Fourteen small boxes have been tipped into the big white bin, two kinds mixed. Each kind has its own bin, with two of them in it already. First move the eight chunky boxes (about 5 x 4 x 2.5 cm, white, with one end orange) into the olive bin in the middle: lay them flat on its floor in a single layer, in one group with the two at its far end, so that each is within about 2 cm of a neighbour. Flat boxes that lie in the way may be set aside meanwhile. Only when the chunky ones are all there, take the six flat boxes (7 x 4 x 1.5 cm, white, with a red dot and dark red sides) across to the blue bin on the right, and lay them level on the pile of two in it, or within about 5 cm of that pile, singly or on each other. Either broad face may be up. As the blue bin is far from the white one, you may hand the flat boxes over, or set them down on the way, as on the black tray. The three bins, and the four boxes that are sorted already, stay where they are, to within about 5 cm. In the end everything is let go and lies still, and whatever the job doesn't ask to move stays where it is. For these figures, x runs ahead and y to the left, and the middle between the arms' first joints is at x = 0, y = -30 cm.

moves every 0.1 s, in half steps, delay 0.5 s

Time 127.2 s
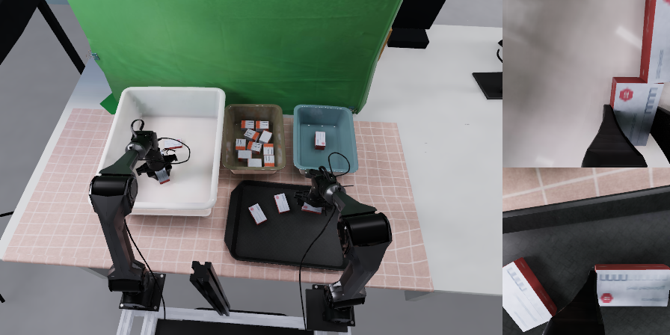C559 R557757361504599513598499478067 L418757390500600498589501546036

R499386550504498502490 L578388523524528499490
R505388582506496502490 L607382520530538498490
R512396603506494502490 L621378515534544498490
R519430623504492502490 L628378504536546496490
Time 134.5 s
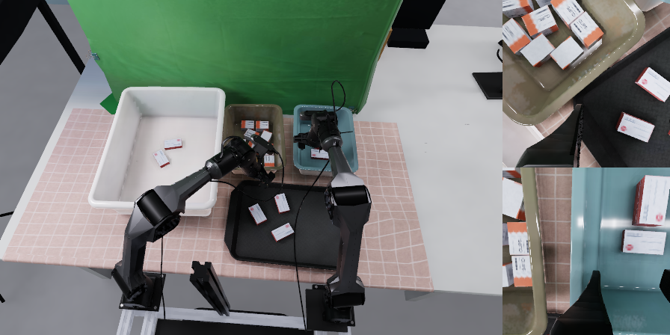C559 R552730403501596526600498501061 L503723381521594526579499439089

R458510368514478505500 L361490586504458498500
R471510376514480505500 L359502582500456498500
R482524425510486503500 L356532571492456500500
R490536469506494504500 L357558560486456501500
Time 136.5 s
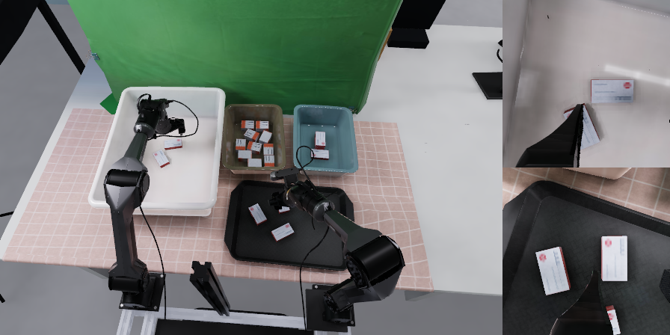C559 R531739359490593536597500525061 L424735423495596529598500518089

hold
hold
R496516508 L500518506
R493534516 L499538512496498500500
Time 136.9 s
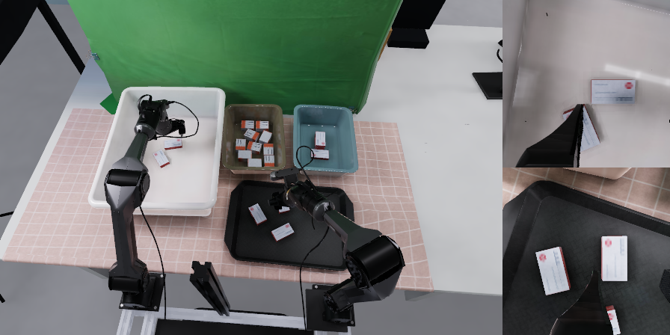C559 R531739359490593536597500525061 L424737423495596529598500518089

R493556522 L497562516494498498500
R493570522 L497574518494498498500
R495568518 L497564518
R495560514 L497552518
R495542510 L497534514
R496530508 L496528508
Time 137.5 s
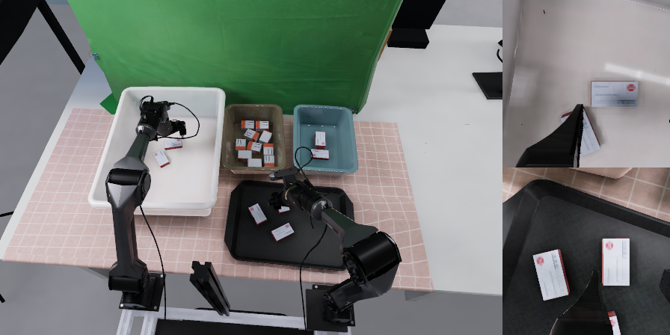C559 R530743361491593536597500525061 L424743424495596526598500518089

R498518504502500502460 L496516504502498500461
R498510502502500500460 L496508502502498500461
R500504500502500500475 L496502502500498500476
R500502500500500500485 L494500500500500500485
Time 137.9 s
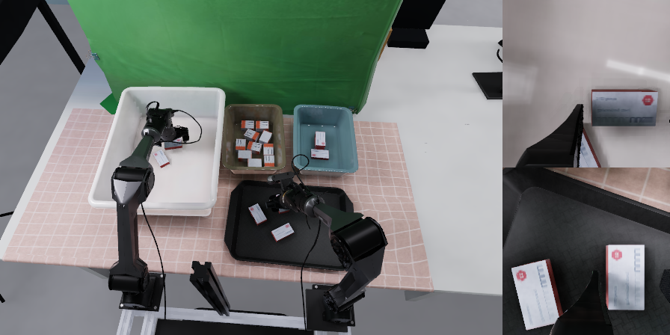C559 R530753363491593536597500525061 L424753426495597525598500518089

R500486498500500500486 L494484500500500500485
R500468496500500500486 L496468498500500500485
R500438502 L506440498502502500490
R499410512500502500490 L516410499504506500490
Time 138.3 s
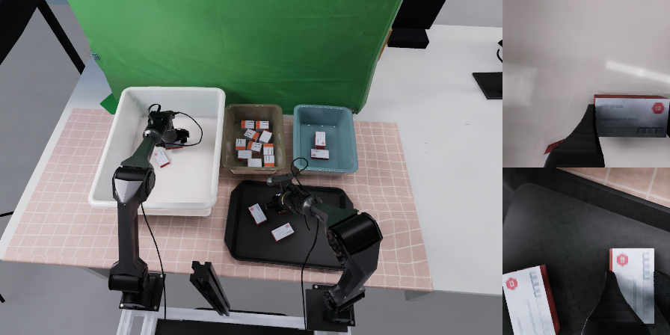C559 R529756364491592537597500525036 L424756427495597526598500519067

R500380540502508502490 L548380501514518497490
R506366560502510500490 L582366499520528497490
R519366587502514500490 L612360493526538496490
R528372603500518502490 L627358487528542494490
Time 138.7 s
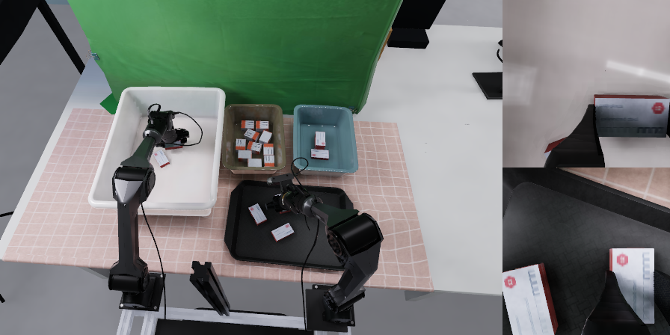C559 R530755364491593537597499526036 L424755426495597525598500519067

R547418621498520502490 L635364474526546494490
R560460631496522502490 L636370464526548494490
R576496632496522500490 L643390452522550497490
R586512631496522502490 L649406439518554497490
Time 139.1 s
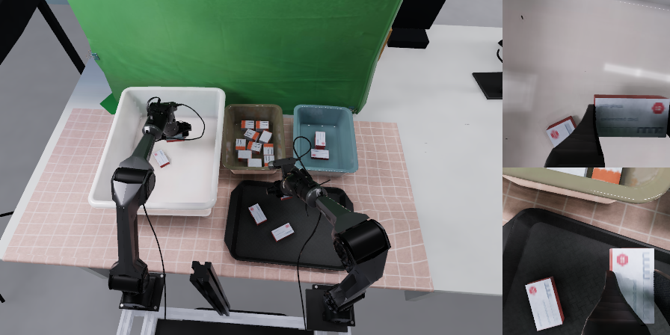C559 R531735374494592539598497521036 L433738426498595532600500507067

R601508622498522502490 L654436427512558499490
R611500612500520504490 L656460419506560500490
R615484587500518504490 L651488409502560504490
R614474569500514504490 L645508403498558506490
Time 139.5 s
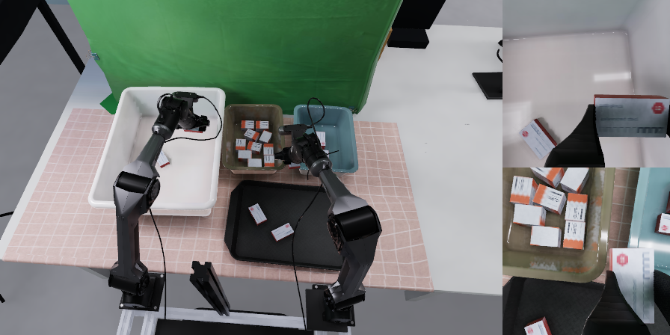C559 R541726398499592540600498507036 L456720422510590543598499481067

R575494542498508504490 L638522396494558506490
R537516522 L632528394494558506490
R506518508 L626542386492558508490
R490504505 L619552379491558511490
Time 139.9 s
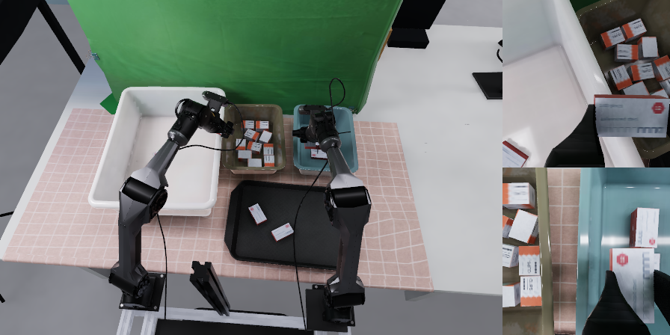C559 R557729416504592539600498495036 L478714412521588543589501454067

R486490505 L611556373491558511490
R486484505506498502490 L605556370491558511490
R486482505506498502490 L591558374491554513490
R486484505 L579560383491550513490
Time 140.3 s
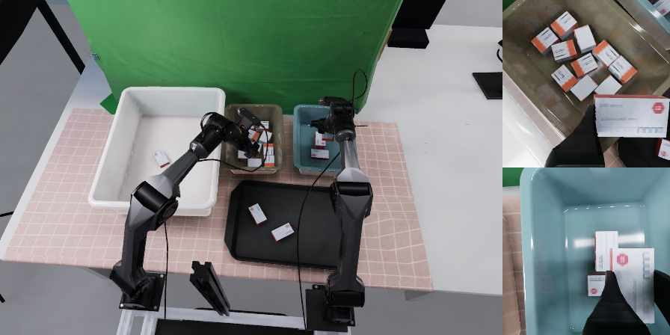C559 R572732423506593537599498489036 L504719393531590531566503425067

R488482503 L551560419491536513490
R492482500 L529556454493522510490
R496484500 L513530481494510504490
R498490500 L508506496
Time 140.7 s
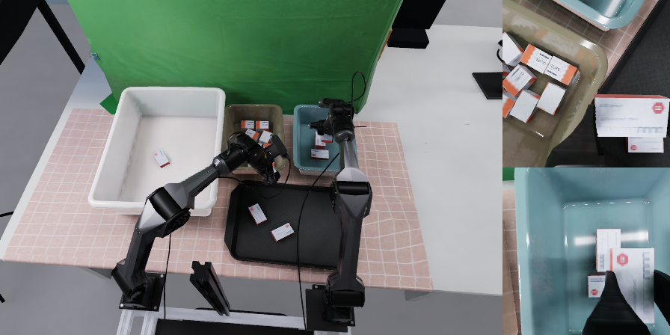C559 R572733424506593537599498489036 L522729373532593517539503408067

L506490500
R500504500 L504486502
R500504500 L504486500
L504486500
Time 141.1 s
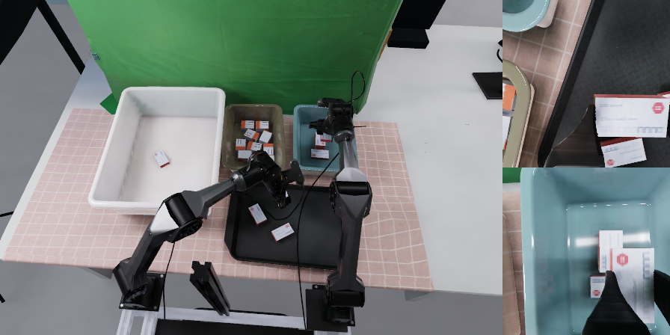C559 R571731424505592538599499489036 L528739362527596508524501403067

L502488500
L500492500
L500496500
hold
